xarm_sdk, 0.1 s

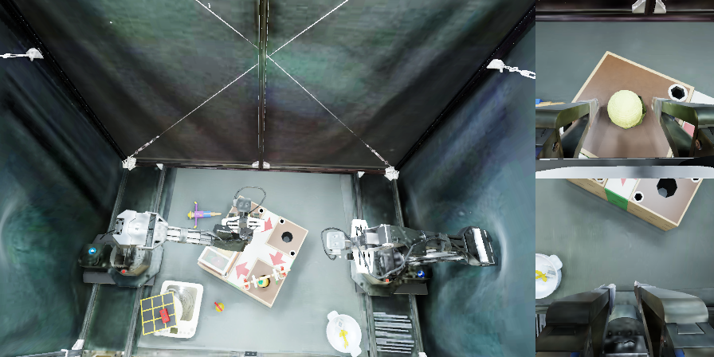R -3 -289 285, 2 22 -98, 100 0 2, 17. L 170 52 109, 71 1 -70, 1 -100 -1, 56. Camera -220 -21 1244, 43 -1 -90, 3 -100 3
right.set_servo_cartesian([-2.6, -289.1, 284.8, 179.0, -12.6, 90.1])
right.set_gripper_position(246)
left.set_servo_cartesian([170.2, 51.7, 109.1, -179.4, -45.5, 0.2])
left.set_gripper_position(793)

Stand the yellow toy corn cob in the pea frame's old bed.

right.set_servo_cartesian([-2.7, -289.3, 284.7, 179.1, -12.6, 90.2])
right.set_gripper_position(261)
left.set_servo_cartesian([170.2, 51.6, 109.1, -179.4, -45.6, 0.2])
left.set_gripper_position(758)
